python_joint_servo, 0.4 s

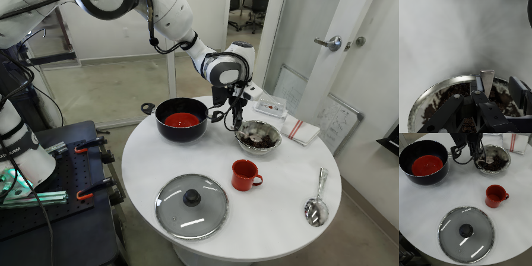R joints 6 57 -8 -82 7 142 24, 733 -8 96, 6 -3 -100, 45 89 0, 37. Camera 259 -576 649, 36 68 -64, 90 -44 3
arm.servo_j([0.105, 1.001, -0.141, -1.423, 0.116, 2.481, 0.412])
arm.gripper.move(0.037)

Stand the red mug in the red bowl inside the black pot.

arm.servo_j([0.111, 0.959, -0.148, -1.450, 0.115, 2.462, 0.413])
